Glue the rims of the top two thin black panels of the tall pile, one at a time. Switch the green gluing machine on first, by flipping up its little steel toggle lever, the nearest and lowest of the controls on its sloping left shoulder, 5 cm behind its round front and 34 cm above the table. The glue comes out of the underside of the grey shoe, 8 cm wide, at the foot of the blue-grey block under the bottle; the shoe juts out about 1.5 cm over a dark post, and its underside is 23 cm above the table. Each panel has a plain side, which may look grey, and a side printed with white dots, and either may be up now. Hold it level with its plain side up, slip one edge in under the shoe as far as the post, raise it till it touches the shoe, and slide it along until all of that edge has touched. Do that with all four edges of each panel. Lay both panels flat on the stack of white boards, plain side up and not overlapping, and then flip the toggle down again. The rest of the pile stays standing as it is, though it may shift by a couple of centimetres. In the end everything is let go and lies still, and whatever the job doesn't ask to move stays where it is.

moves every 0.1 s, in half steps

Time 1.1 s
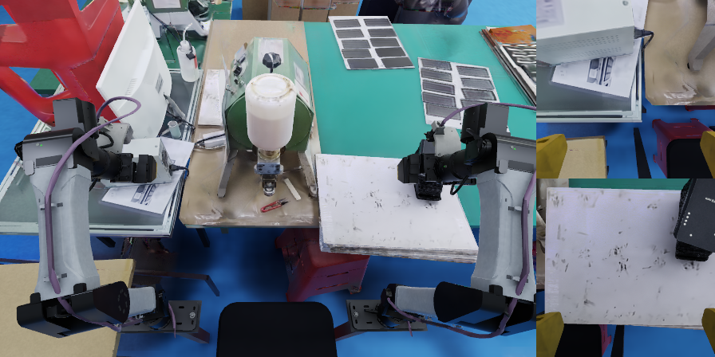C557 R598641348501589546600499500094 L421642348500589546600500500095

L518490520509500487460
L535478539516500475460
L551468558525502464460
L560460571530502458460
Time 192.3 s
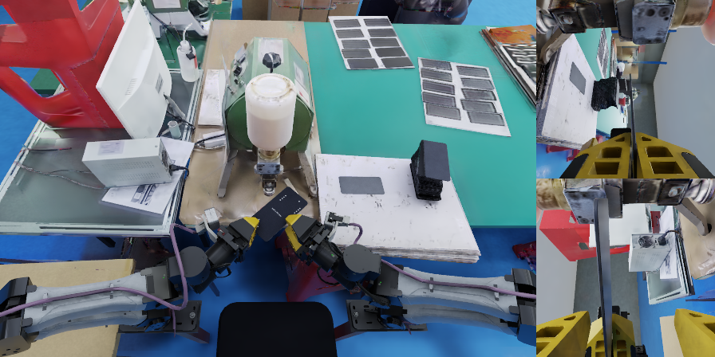C557 R515658323429505570506600499057 L497654322567502574501400501002

R483468513501500510500
R483468511501500510500
R483470511501500508500
R483470511501498508500
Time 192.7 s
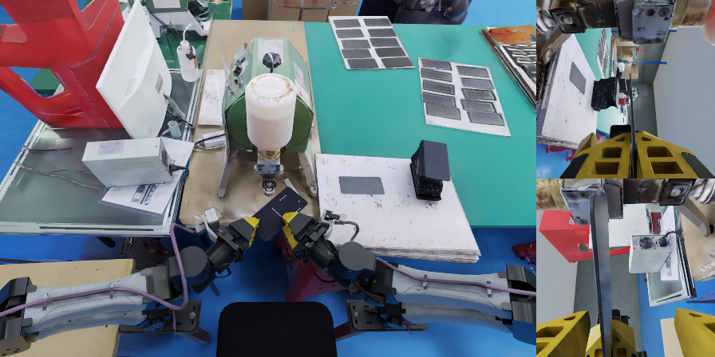C557 R513658325429505570506600499057 L497654322567502574501400501002

R483470511501500510500
R487472509501498508500
R490470505501498508500
R494468503501498508500
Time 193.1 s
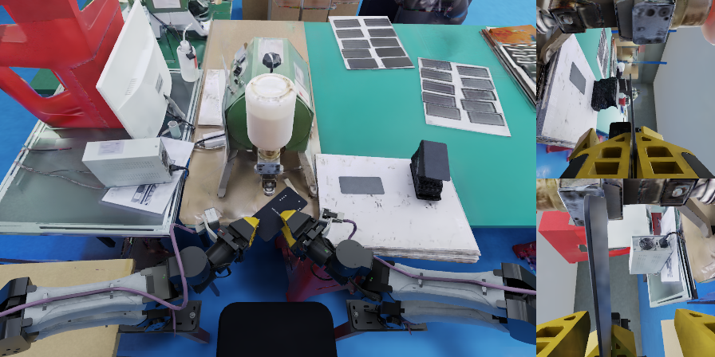C557 R512658326429505570506600499057 L497654322567502574501400501002

R494470501501498508500
R494472501501498508500
R494472501501498508500
R496476502501500508500
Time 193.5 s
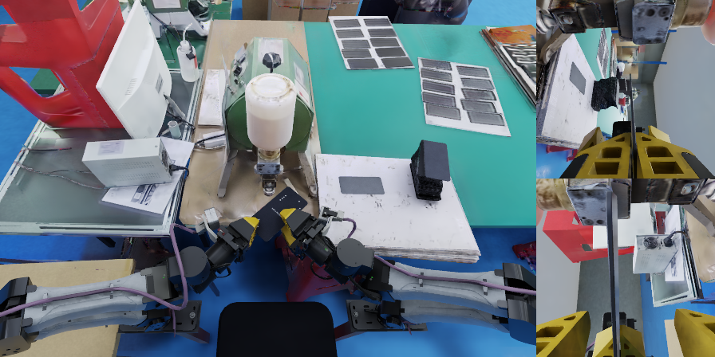C557 R511656326429503570504600500057 L497654322567502574501400501002

R496486500
R498496500
hold
R498502500498500500460
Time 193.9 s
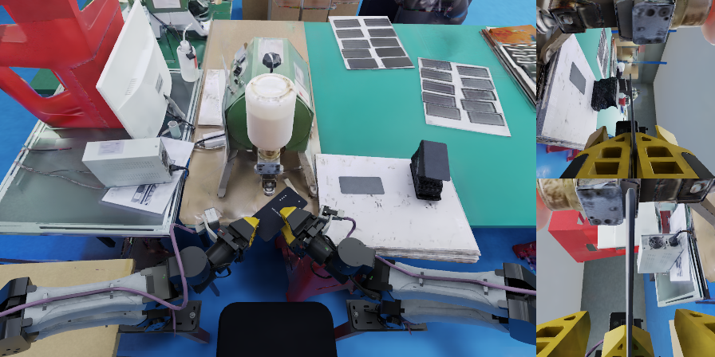C557 R511655326429501570502600500047 L497654322567502574501400501002

R500502500498500500460
R500502500498500500463
R500504500498500498483
hold
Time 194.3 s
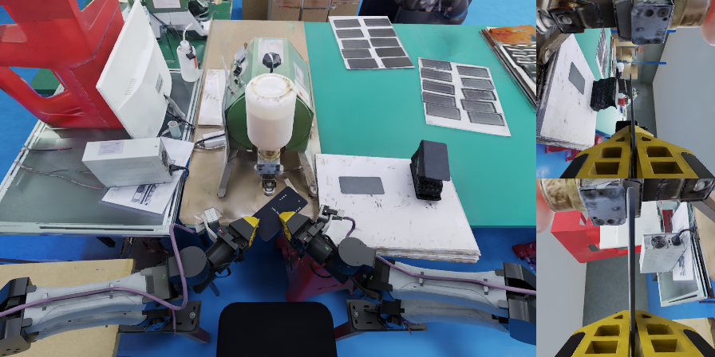C557 R511654326429500570500600499001 L497653322567501574501400501002

R500508500
R500508500
R500508500
R500508500
R500508500
R500508500
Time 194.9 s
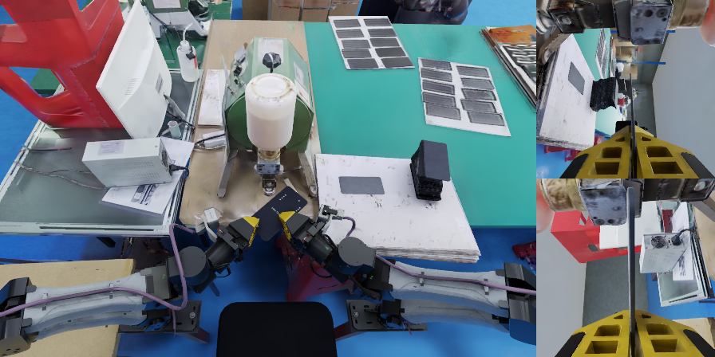C557 R511653326429501570500600499001 L497653322567501574501400501002

R500510500
R500510500
R500510500
R500510500
R500508500
R500508500
R500508500
R500508500
R500508500
R500508500
R500508500
R500508500
R500508500
R500506500
R500506500
R500506500
R500506500
R500504500
R500504500
R500504500
R500504500 L500500500500500500540
R500504500 L500500500500500500540
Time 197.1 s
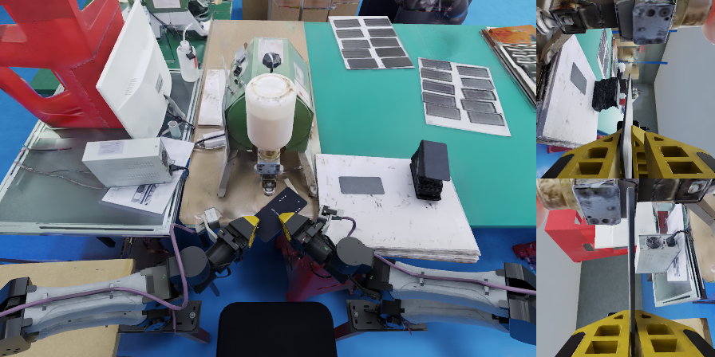C557 R511656326429505570506600500001 L497654322567503574502400501028

L500498500500500498540
R502476498501500514500 L500494500500500496517
R502472500501500518500 L500492500500500496509
R502470500501500518500 L500494500
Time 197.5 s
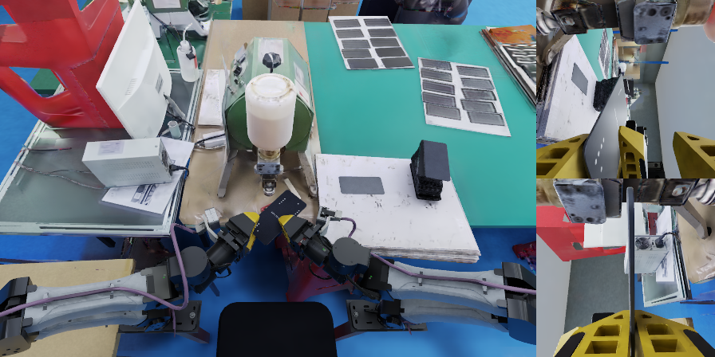C557 R511659326429508570510599499001 L498654323567503574503400501056

R500468500500500520500 L500496500
R500470500501500518500
R502476500499500514500
R502486500499500508500
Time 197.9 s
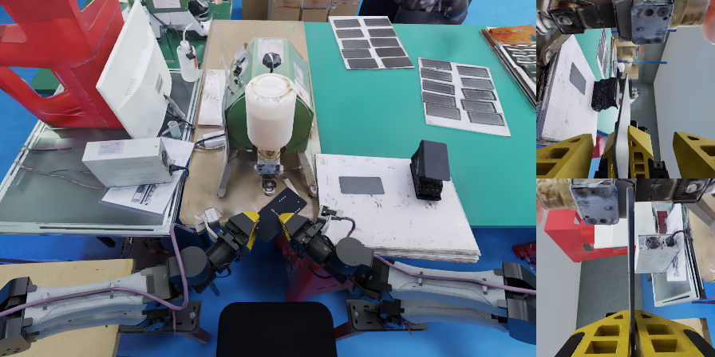C557 R511655326429502570503600500001 L498653323567502574502400501056

R502494500 L483500483
L469500465
L449502464496496502500
L438516477493490511500
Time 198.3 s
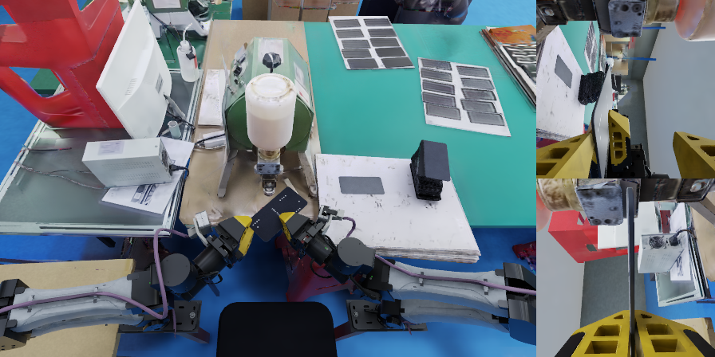C557 R511654326429501570501600499001 L493647317569495572494400499056

L431532508488482523500
R500504500 L430528526486478529500
R500504500 L430518540483478531500
R500504500 L426512546482478529500
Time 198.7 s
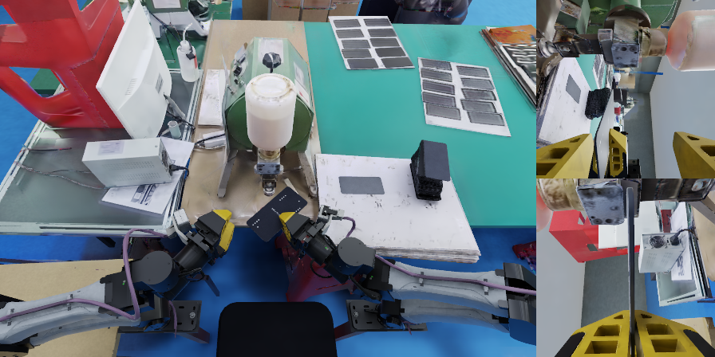C557 R511654326428501570501600499001 L481645321560502580499400503056

R500504500533500467500 L430516544479482530500
R500504500564500435500 L437518537477490530500
R500504500592500409500 L445518532478494528500
R500504500605500394500 L452518528478496526500
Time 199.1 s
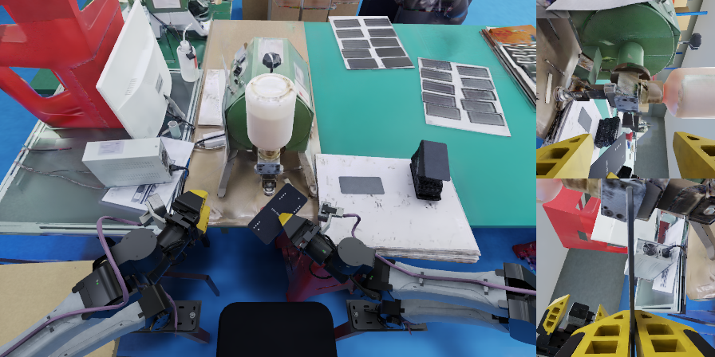C557 R511654326428501570527593526001 L468641330547512588506401510056

R500504500614500389500 L462520525476500526500
R500502500616500385500 L462518527476500524500
R500502500618500383500 L460512527478500522500
R500502500618500383500 L458508527478500522500
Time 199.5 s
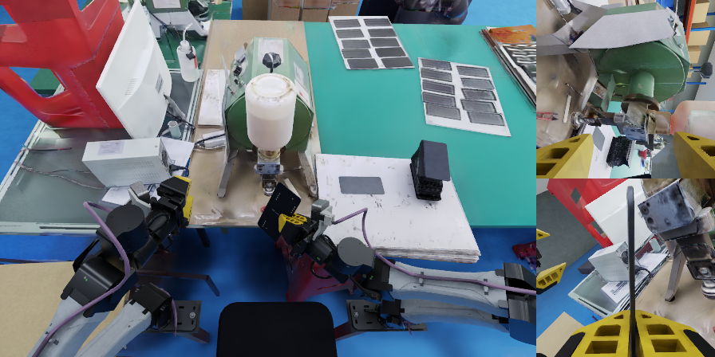C557 R511654326428502570564541565001 L458639337537523590514403520056

R500500500618500383500 L479510512483506517500
R500500500618500383500 L500516500487510511500
R498500500620500384500 L515522491491514507500
R498498500620500384500 L511518491494508505500
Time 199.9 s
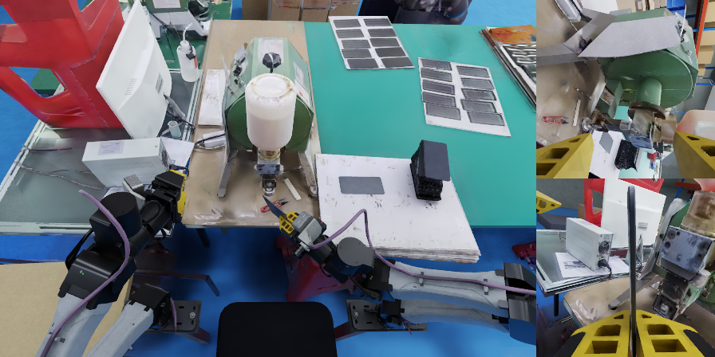C557 R511655326428502570564464567001 L456639338537529588518404524056

R498498498618500385500 L506514495494506503500
R498498498618498385500 L502514496494502503500
R498498498618498385500 L500512498
R498498500618500385500 L500508500
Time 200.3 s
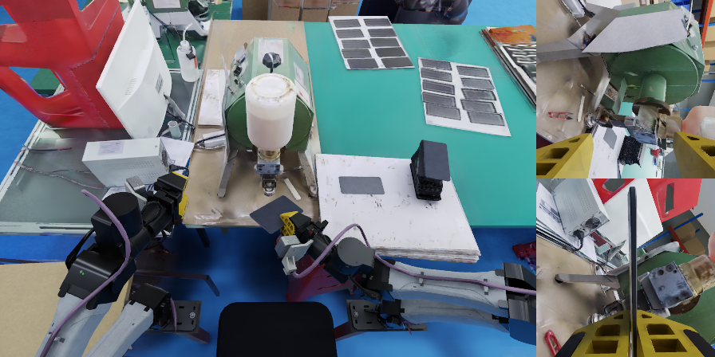C557 R511655326428502570526408530001 L456641337538531587519405525056

R498500498585500417500
R498500498552500448500
R505506508526516476500
R512514519513532491500
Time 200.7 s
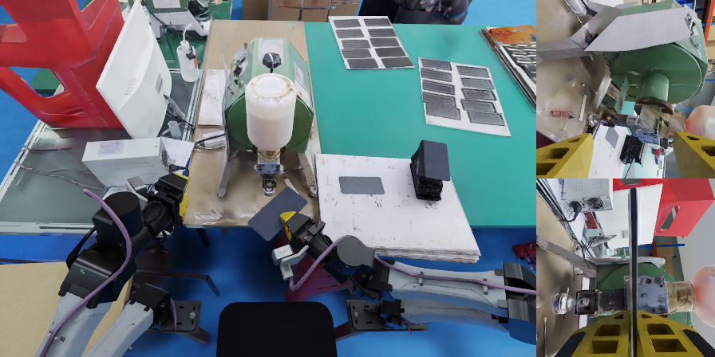C557 R511655327431503572499400503001 L456641337539532586520406526056

R520520528506546500500
R527516532503552506500
R535504535505558514500
R539498535504560518500
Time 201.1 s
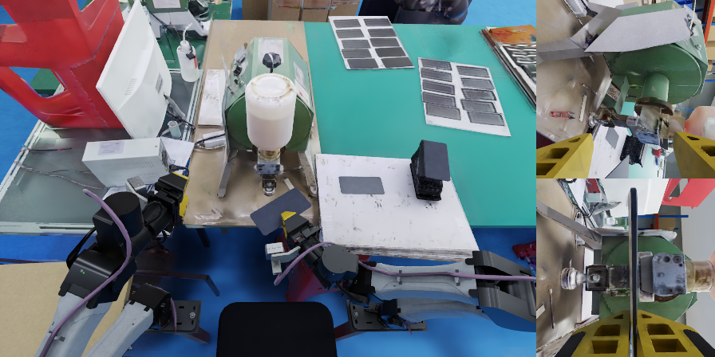C557 R514661331449504586496400502001 L456641337538532587520406526056

R539498533504562518500
R539496533504562520500
R535488533504560522500
R532484531506558525500
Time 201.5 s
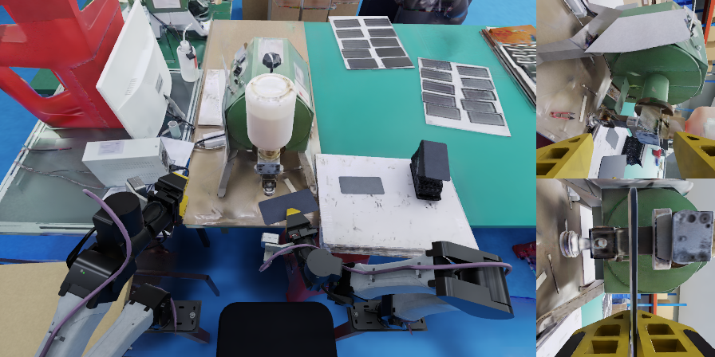C557 R518665337475501597499400501001 L456641337538532587520406526056

R524480520504542522500
R520482520504532518500
R516482519503524516500
R508486521503518512500
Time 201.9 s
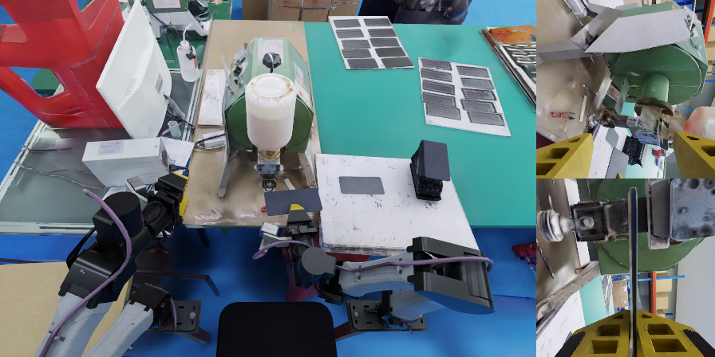C557 R521664339490498599504400499001 L456641337538532587520406526056

R504490520501514508500
R500490520501508508500
R496488520501504506500
R494490520501502506500
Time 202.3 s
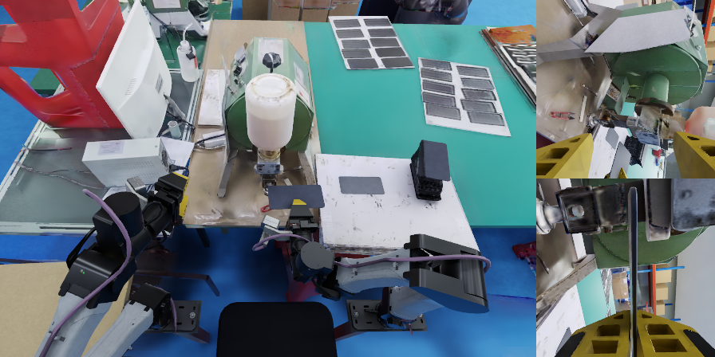C557 R523664342495498600506400498001 L456641337538532587520406526056

R491492517
R487494511
R485496507
R486496503
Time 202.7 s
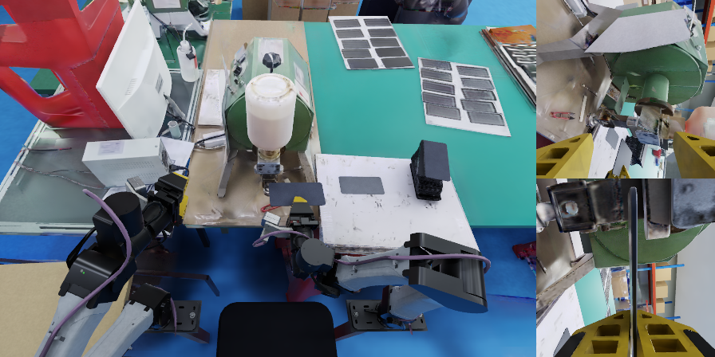C557 R523663344496498600506400498001 L456641337538532587520406526056

R486496503
R486498503
R486496503
R490498503
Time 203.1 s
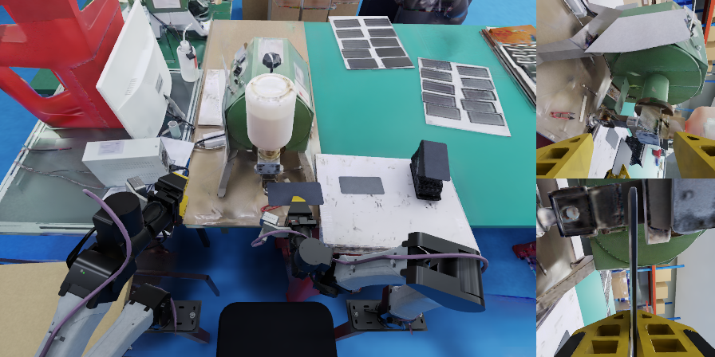C557 R522663344496498600507400498001 L456641337538532587520406526056

R494498501
hold
hold
hold
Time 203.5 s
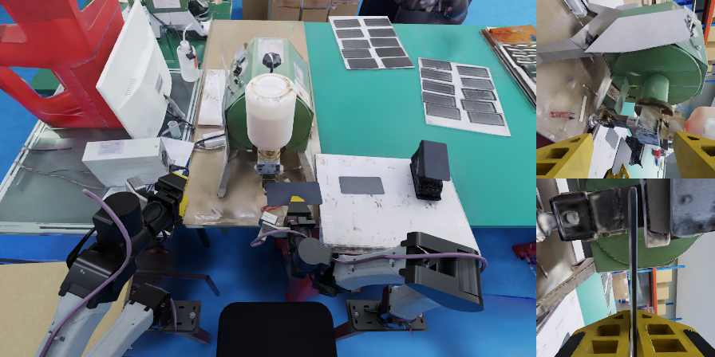C557 R521663344495498600508400498001 L456641337538532587520406526056

hold
R501498506
R501498512
R501498514
R499500514
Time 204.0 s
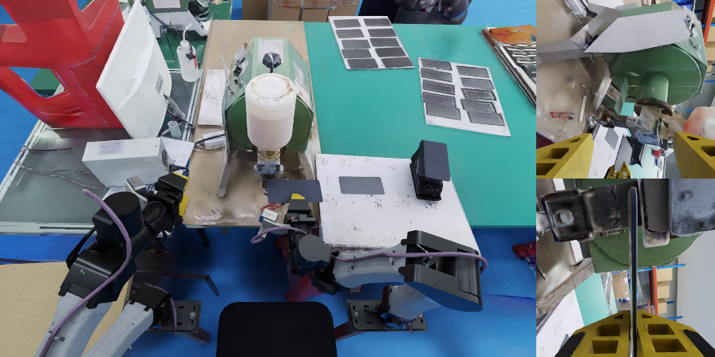C557 R522663346496497600509400498001 L456641337538532587520406526056

R499502514
R499504514
R499504516
R497504516
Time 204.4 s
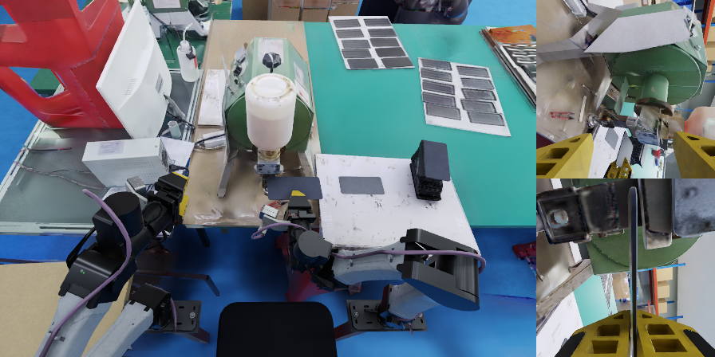C557 R522662348496497600510400497001 L456641337538532587520406526056

R497504514
R497504514
R497506514
R499506516
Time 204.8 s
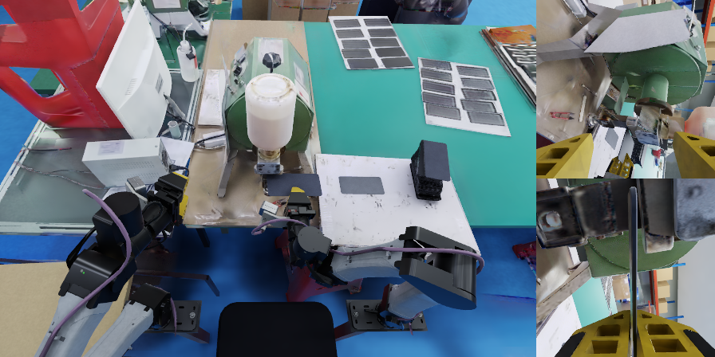C557 R522662351496497600510401497001 L456641337538532587520406526056

R499506516
R500500500500500500500
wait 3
R500500498
R500500496
R500500494
R501500492
R501500492
R502500494
R504500496
R504500496
R504500496
R502500496
R502500496
R502500496
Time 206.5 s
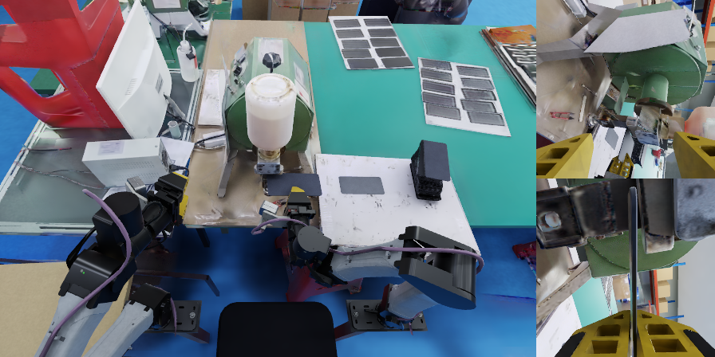C557 R522662351496497600511401497001 L456641337538532587520406526056

hold
hold
hold
hold
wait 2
